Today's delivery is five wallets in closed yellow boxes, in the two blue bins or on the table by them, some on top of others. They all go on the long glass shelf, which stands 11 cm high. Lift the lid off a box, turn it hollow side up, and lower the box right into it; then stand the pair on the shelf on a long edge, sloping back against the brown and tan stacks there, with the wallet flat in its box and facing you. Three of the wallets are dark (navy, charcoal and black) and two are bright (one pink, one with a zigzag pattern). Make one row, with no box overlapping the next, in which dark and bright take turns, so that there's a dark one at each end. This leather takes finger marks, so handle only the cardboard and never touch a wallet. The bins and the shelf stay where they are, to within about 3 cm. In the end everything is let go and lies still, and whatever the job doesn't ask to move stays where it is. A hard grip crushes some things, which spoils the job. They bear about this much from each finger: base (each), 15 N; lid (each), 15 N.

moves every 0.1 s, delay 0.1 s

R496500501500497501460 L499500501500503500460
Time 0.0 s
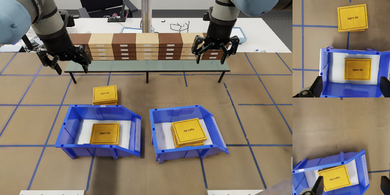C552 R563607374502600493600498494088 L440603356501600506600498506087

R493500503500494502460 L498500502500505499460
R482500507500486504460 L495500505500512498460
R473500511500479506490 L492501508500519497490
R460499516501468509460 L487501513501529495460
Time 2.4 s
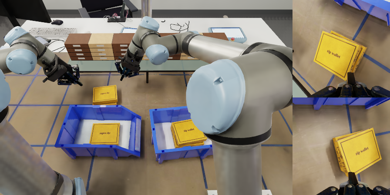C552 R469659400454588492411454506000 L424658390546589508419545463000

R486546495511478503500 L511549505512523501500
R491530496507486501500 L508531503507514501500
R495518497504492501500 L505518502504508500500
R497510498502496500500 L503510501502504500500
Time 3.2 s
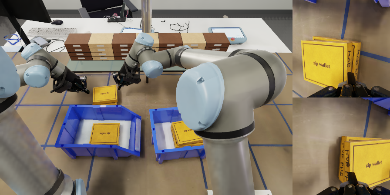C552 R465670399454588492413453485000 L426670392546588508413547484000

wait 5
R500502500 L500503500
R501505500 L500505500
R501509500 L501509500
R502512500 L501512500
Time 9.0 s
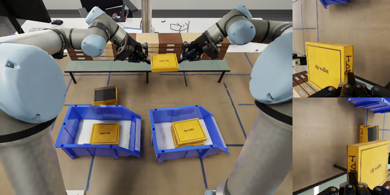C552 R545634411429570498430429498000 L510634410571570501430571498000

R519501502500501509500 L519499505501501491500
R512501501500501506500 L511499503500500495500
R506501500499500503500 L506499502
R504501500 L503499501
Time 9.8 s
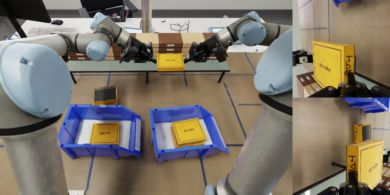C552 R549634411423564498436423499000 L515634411576564501436576499000

hold
hold
hold
hold
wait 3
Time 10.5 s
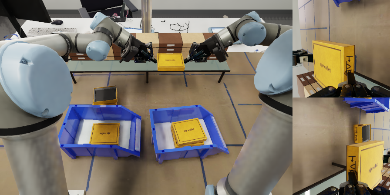C552 R550634412423564498436423499000 L515634411577564501436577499000

hold
hold
hold
hold
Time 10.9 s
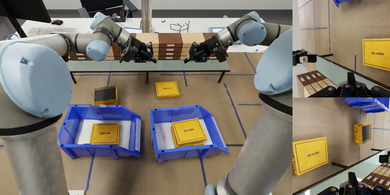C552 R550634412423564498436423499000 L515634411576564501436576499000

hold
L500501500
R499500500
L501500500
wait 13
R501504500500500499500 L499504500500500501500
R502507501500500497500 L498507500500500503500
R505517501501499494500 L496517500500499506500
R508526502500498491500 L495525499500499509500
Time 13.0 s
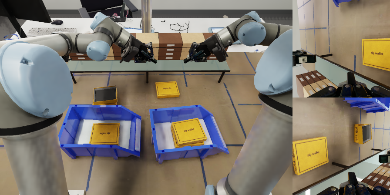C552 R550634412424565499435424498000 L515635411576566501434576499000

R509538502500497487500 L495537499500498513500
R509548503500497484500 L495547498499497516500
R508557503501496481500 L497556498499496519500
R506564504501496479500 L498563498499495521500
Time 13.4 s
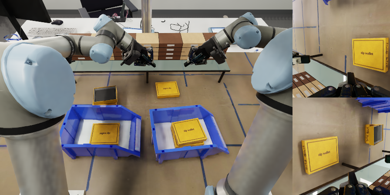C552 R552643413432573497427432497000 L514644411568573503427568497000

R505568503501496479500 L499568498499495520500
R504571503501496480500 L500570498499496520500
R503569503501497483500 L501569498499496517500
R502567502501497486500 L501567498499497514500
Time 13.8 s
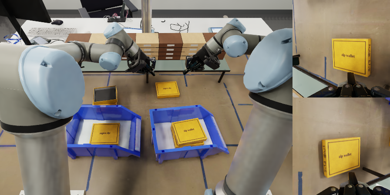C552 R553659414446584496416446493000 L514660410554584504416554494000

R502560501501498490500 L501560498499498510500
R501554500500499494500 L500553499499499506500
R500542499500499496500 L500541499499499504500
R500533499 L500532499
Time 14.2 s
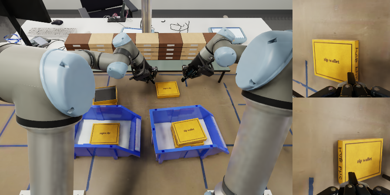C552 R553673415453588496412452491000 L514673410547588505412548492000

R500522498 L500521499
R500514498 L500513499
R500508498 L500507499
R500505498 L500504499
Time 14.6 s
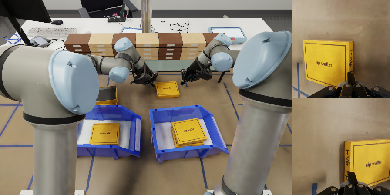C552 R553678414453588496412453491000 L514678410546588505412547492000

R500503498 L500502499
R500502499
hold
hold
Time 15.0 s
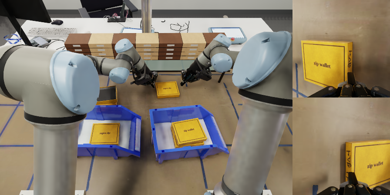C552 R553679414454588496412453491000 L514679410546589504412546492000

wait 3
R500502500 L500502500
R500505500 L500505499
R500509500 L500509499
R500512500 L500513500
R500515500 L500516500
R500512500 L500513500
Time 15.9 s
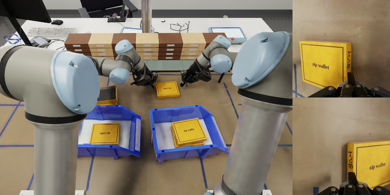C552 R553681414454588495412453491000 L514681410546589505412547492000

R500513500 L500514500
R500513500 L500514500
R500513500 L500513500
R498510500 L502511500
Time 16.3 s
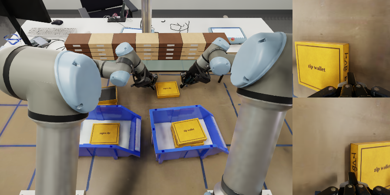C552 R553684414454588495412453491000 L514684410546589504412547492000

R496508500 L504509501
R494505500 L506506501
R492503499 L508504501
R493502499 L507502502
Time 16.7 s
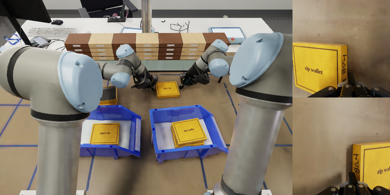C552 R553686414454588495412453491000 L515686410546589504412547492000

R494501499 L506501502
R496501500 L504501501
R498500500 L502501501
hold
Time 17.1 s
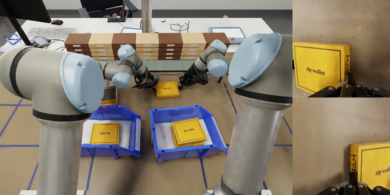C552 R551686414454589495412454491000 L516686410546589504412546492000

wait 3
R499498500 L501498501
R499496500 L501495500
R499489498 L501489499
R499482497 L501482498
R499471494500501501500 L501471495
R499464491 L500464492500501499500
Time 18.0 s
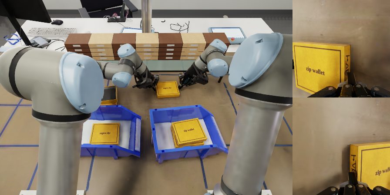C552 R551684413454589495412453491000 L516684410546589504412546491000

R499456487500502501500 L500456489500502499500
R499450485500503500500 L500450487500503499500
R499444486500503500500 L500444489500504499500
R498439487500504501500 L499439491501504499500
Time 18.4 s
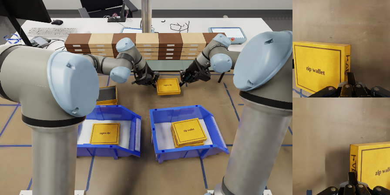C552 R551673411453588496412453493000 L516673407546588503412547493000

R498436490500504503500 L499436495501504497500
R498434493500504505500 L499433498501504495500
R497434495500504509500 L499434500501504491500
R497434498500504513500 L499434502501504487500
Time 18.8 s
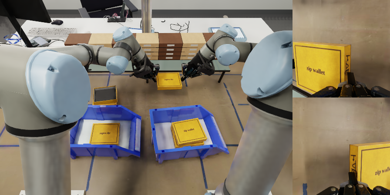C552 R551659408451587497413451496000 L515659406549587502413549495000

R497438498500503516500 L499438502501504483500
R498441499500503519500 L500441502501503481500
R498447500500502520500 L500447502501502479500
R499452500500501521500 L500453501501501479500
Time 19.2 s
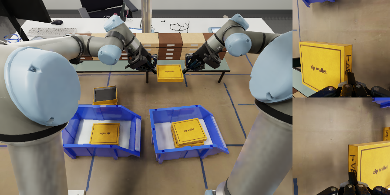C552 R550645407440580498420440499000 L515645407560580501420560498000

R499461500501501520500 L500462500501501480500
R499468501501501518500 L501469500501501482500
R500477501501501514500 L501478500501500486500
R500484501501500511500 L501485500501500489500
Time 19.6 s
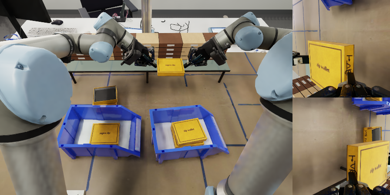C552 R550637407428569499431428499000 L515636407572569501431572499000

R500489501500500507500 L500491500501500493500
R500493501500500505500 L500494500501500495500
R500496501 L500496500
R500498501 L500497500
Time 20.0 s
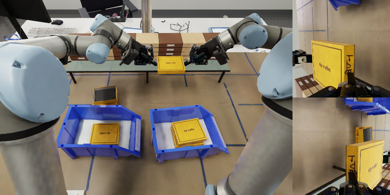C552 R549634407424565499435424499000 L515635407576565501435576499000

L500498500
L500498500
L500498500
L500498499
R501499500501500501500 L501498499500500498500
R501499500501500503500 L501498499500500497500
R501499500500500508500 L501498499500500492500
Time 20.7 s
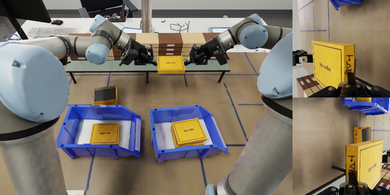C552 R549634408423564499436423499000 L516634407577564501436577499000

R500499500500500512500 L500498500500500488500
R500500500500500517500 L500499500501500483500
R500500501500500521500 L500501500501500479500
R500500501500500523500 L500501500501500476500
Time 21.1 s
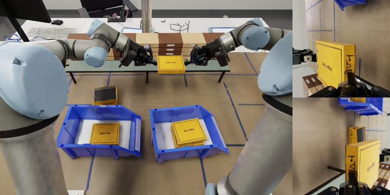C552 R549634407417555499445417499000 L516634407583556501444583499000

R500500501499500525500 L501501499501500475500
R500500501499501524500 L501501499501501476500
R500499501500501522500 L501501499501501477500
R500499501500501518500 L501500500500501482500
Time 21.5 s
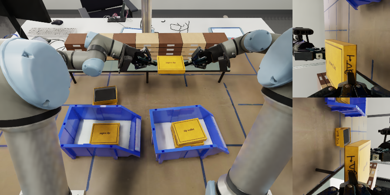C552 R549634407407537498463407499000 L516634407593538501462593500000

R500499501500501514500 L501500500500500486500
R500499501500501509500 L500500500500500491500
R500499501500500505500 L500500500500500494500
L500500500500500497500
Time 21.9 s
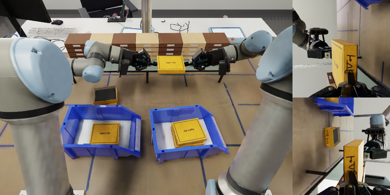C552 R549634407404527498473404500000 L516634407596527501473596500000

hold
hold
hold
hold
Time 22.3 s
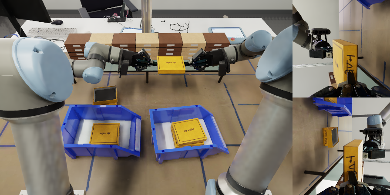C552 R549634407404526498474404500000 L516634407596526501474596500000

hold
L500501499
R500500500499501500500 L500501499498499500500
R500500500493502500500 L500501499492498500500
R500500500487504500500 L500501499487496499500
R500499500476507500500 L500501499476494499500
R501499500468509500500 L500500500468491499500
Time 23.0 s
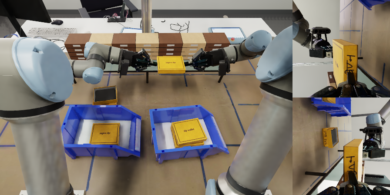C552 R549634407404526498474404507000 L516634407596526501474596492000

R501499500456512499500 L500500500456488499500
R501499500447514499500 L500500500447486499500
R500500500437517498500 L500500500437483498500
R500500500430519498500 L500500500430481498500
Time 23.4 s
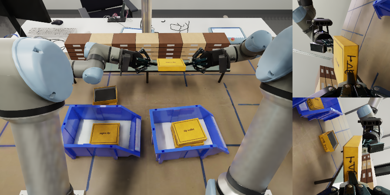C552 R549634407403526498476414545000 L516634407596526501477586455000

R500500500423521498500 L500500500422479498500
R499500500417522498500 L501500500417478498500
R499499500413524498500 L501500499413477498500
R499499500409524498500 L500500499409476498500
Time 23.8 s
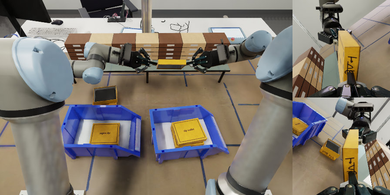C552 R549635407403526498487459590000 L516634407597526501490541409000

R500499500407525498500 L500500499407475498500
R500499500405526498500 L500500500406475498500
R501499500405526498500 L500499500406475498500
R501499500405526498500 L500499500406475498500
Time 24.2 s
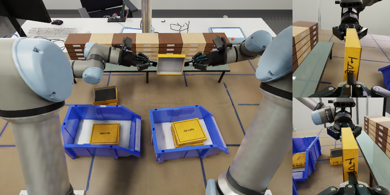C552 R549634407403526498505526596000 L516634406597526501508473404000

R500500500409525498500 L500500500410476498500
R500500500412524498500 L501500500414477498500
R500506498421521498500 L501505498423479498500
R499511496429519498500 L501511496431481499500
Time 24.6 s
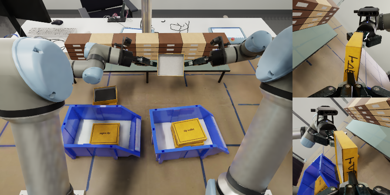C552 R549635407403526499521580556000 L516635406597526501522419446000

R500521492442516497500 L501522492444484500500
R500531489454513496500 L501531488455487502500
R501541485468509491500 L500542484468491507500
R501549483478506488500 L500549481477494511500
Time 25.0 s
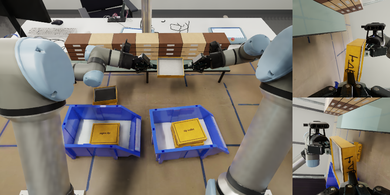C552 R549640405404528498527596510000 L516640405596527501527404491000

R502556480485503483500 L500556479484497517500
R502559478490502479500 L499561477488499521500
R502561477492500476500 L499564476491500523500
R501562477493500474500 L499565476492501525500
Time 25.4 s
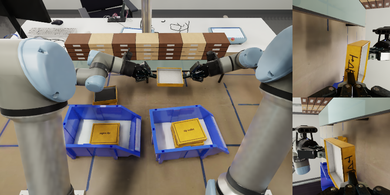C552 R549654400409541496541591497000 L516654400591541499541409504000

R501560478494499475500 L499561477493501524500
R501557479495499477500 L500559478494502522500
R501550481496499482500 L500552480495501518500
R500544483497499486500 L500546483496501514500
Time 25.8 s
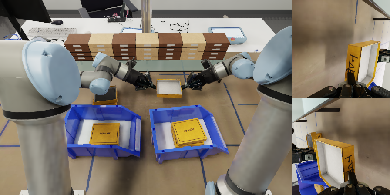C552 R550668395419558493558581494000 L516668395581558496558419508000

R500534487498499491500 L500535487497501509500
R500526490499500495500 L501526490498501505500
R500516494 L501517493
R500510496 L501510496
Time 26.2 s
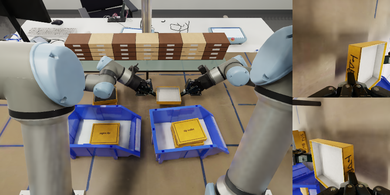C552 R550676392423564492564576493000 L516676392577564494564424510000

R500505498 L501506497
R500503499 L501503498
L501502499
hold
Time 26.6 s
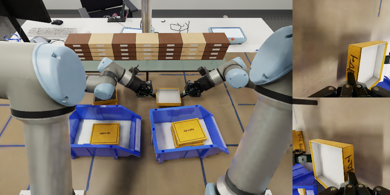C552 R550678392423564492564576492000 L516677391577564493564424510000

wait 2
R500502499 L501502499
R500504500 L501504499
R500510500 L501509499
R500515500 L501514499
R500519500 L501519499501500500500
R500522499 L501522499
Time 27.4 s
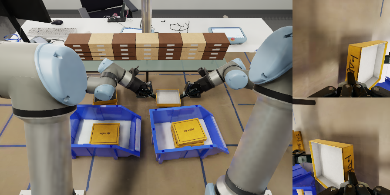C552 R550680392423564492564576492000 L516680391577564493564424510000

R500521499 L501521499
R500519499 L501520499
R501514499 L500514499
R502510500 L499510499
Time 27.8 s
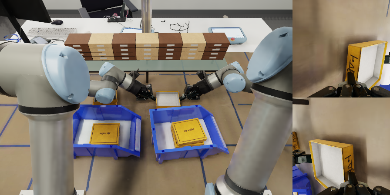C552 R550685392423564492564576492000 L516685391577564494564424509000

R504505500 L496505499
R507503500 L493503499
R507494500501499500500 L492494500501500500500
R506486500 L493487500
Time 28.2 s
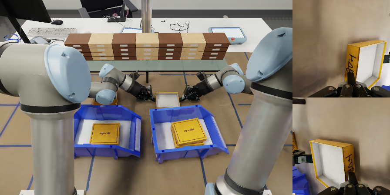C552 R550686392423564492564576492000 L515686391576564494564424509000

R496472501506495499500 L487472500505503502500
R487459503510492497500 L481460500509506503500
R470451504517485495500 L464453499516512506500
R455447504523479493500 L451448499522517508500
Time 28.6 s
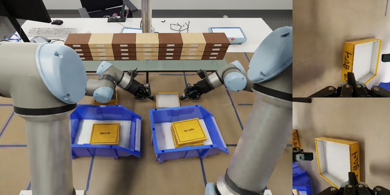C552 R549680392424565491565576499000 L512679391575566495566425504000

R436453505529470492500 L432454499528523511500
R422459506534464490500 L418461499532528513500
R406472507539457489500 L403474499536533516500
R396482508542452488500 L393484499538538518500
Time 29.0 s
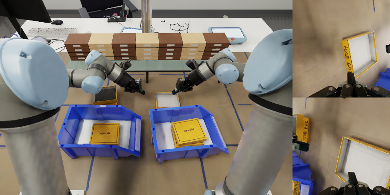C552 R533670393432573490566567533000 L495669391568573497570434473000

R387489508543447488500 L385492499538542519500
R382494509542444487500 L381496499538545520500
R381497508540442487500 L381498499535546521500
R383498509538442487500 L382499499533546521500
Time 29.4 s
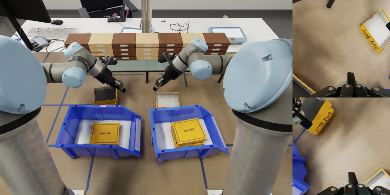C552 R506667395445583490547540579000 L468667391555583501561460432000

R390502508533445488500 L390502499528544520500
R398504508530449488500 L398505499524541519500
R413509507524456490500 L413510499519536517500
R426513506520462491500 L425513499515531515500
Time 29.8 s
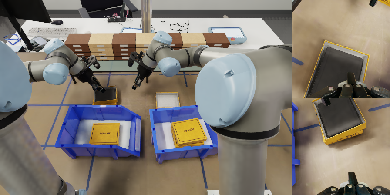C552 R480668397459591492508513599000 L442668392542591504536488408000

R445513504514472493500 L445513499511523511500
R461512503510480495500 L460512500508516508500
R477508502506488497500 L475509500505510505500
R487505502504493499500 L486506499503506503500
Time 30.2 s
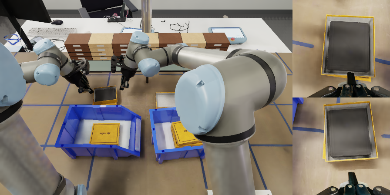C552 R467671398466594494486502599000 L429671392535594506519499402000

R494502502502496499500 L492504499501503501500
R497501502 L496502499
R499500502 L498502500
hold
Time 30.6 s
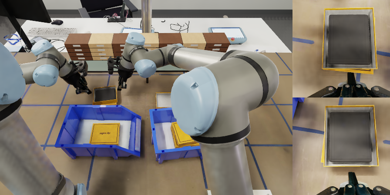C552 R466672398467594494483500599000 L428672392534594506517500401000

hold
hold
hold
hold
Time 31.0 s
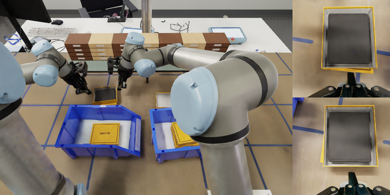C552 R466672399467594494483500598000 L427672392534594505517500401000

hold
R500503500 L500502500
R500505500 L499504500
R499509500 L499508500
R499513500 L499512500
R499515500 L499515500
R499513499 L499512499
R500513499 L500513499
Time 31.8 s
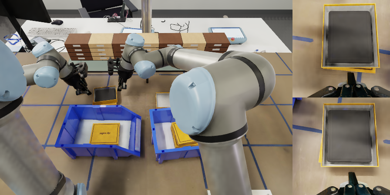C552 R465675399467594494483500598000 L427675392534594506517500401000

R500514499 L500514499
R500513499 L501513499
R498511498 L502510500
R496509498 L504508500
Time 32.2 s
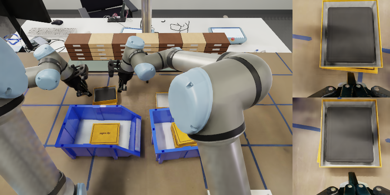C552 R465678399467594494483500598000 L427678392534594506517500401000

R494506498 L506505500
R492504497 L509503500
R493502498 L508502500
R494500499 L507501500
